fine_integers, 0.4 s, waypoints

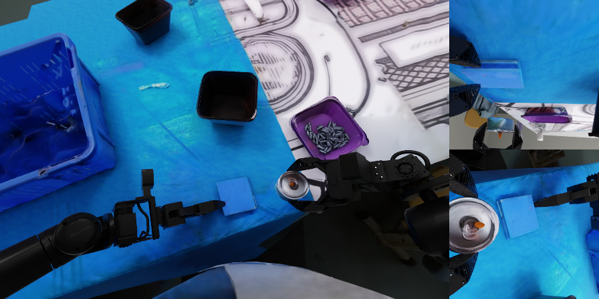R 240 -96 83, 0 71 -71, 100 0 0, 76. L 184 91 34, 27 -84 -47, 13 -45 88, 24. Camera 145 40 649, 32 7 -94, 5 -100 -6
24045,-9590,8273,-17605,-17609,-7273,7570,18368,9090,3449,20415,3052,1944,2419

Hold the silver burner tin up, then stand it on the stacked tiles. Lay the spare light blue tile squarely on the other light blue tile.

24054,-9635,8278,-17592,-17573,-7233,3465,17551,11690,3741,20445,3070,1956,2532
